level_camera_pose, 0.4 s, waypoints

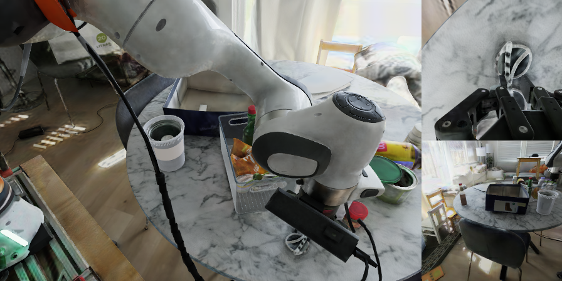R 180 545 275, -2 100 -1, -72 -1 69, 27. Camera 569, -4 68 74, 100 6 0
R545636319498600499428499569027

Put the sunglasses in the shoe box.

R547638319500600500428500569000
